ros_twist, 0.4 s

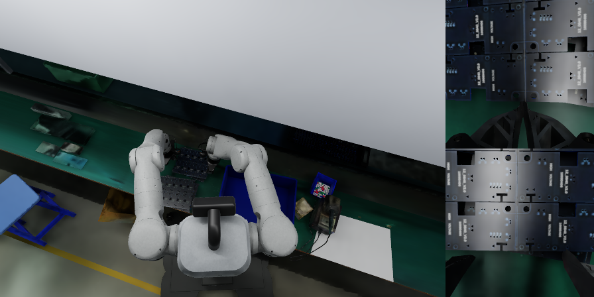R 477 22 27, 4 15 -99, 97 -24 0, 82. L 530 229 29, 10 -19 -98, -96 24 -14, 5. Camera -125 -15 1321, 48 -2 -88, -3 -100 1

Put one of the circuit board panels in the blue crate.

right_twist: {linear: {x: 0.001, y: 0.002, z: 0.001}, angular: {x: 0.00, y: 0.00, z: 0.00}}
right_gripper: {position: 0.082}
left_twist: {linear: {x: -0.002, y: 0.002, z: 0.002}, angular: {x: 0.00, y: -0.01, z: 0.00}}
left_gripper: {position: 0.003}
